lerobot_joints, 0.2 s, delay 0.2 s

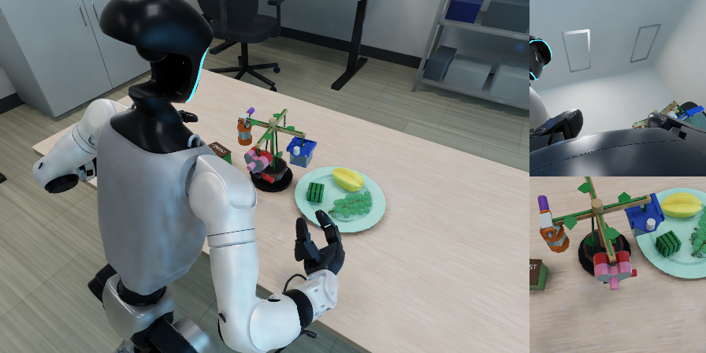R joints 15 -40 -6 -3 75 9 30, 183 -188 154, 35 63 70, 91 -7 -40, 61, tips -37 46 135, -40 116 127, -59 42 53. L joints 25 33 9 -29 -43 -10 17, 199 209 193, 58 -76 29, 78 62 5, 61, tips 29 48 120, 30 118 123, 54 44 49. Camera -220 -413 694, 55 48 -68, 66 -75 0
{"right_j1.pos": 14.7, "right_j2.pos": -40.0, "right_j3.pos": -5.7, "right_j4.pos": -2.5, "right_j5.pos": 75.4, "right_j6.pos": 9.1, "right_j7.pos": 29.8, "right_grip.pos": 64, "right_thumb_x.pos": -37.1, "right_thumb_y.pos": 46.1, "right_thumb_z.pos": 134.6, "right_index_x.pos": -39.8, "right_index_y.pos": 116.3, "right_index_z.pos": 127.3, "right_middle_x.pos": -59.1, "right_middle_y.pos": 42.1, "right_middle_z.pos": 53.0, "left_j1.pos": 25.3, "left_j2.pos": 32.6, "left_j3.pos": 8.8, "left_j4.pos": -29.4, "left_j5.pos": -43.4, "left_j6.pos": -10.5, "left_j7.pos": 16.6, "left_grip.pos": 64, "left_thumb_x.pos": 28.9, "left_thumb_y.pos": 47.7, "left_thumb_z.pos": 119.5, "left_index_x.pos": 30.3, "left_index_y.pos": 117.8, "left_index_z.pos": 123.0, "left_middle_x.pos": 54.4, "left_middle_y.pos": 44.2, "left_middle_z.pos": 48.6}

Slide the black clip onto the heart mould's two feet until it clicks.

{"done": true}
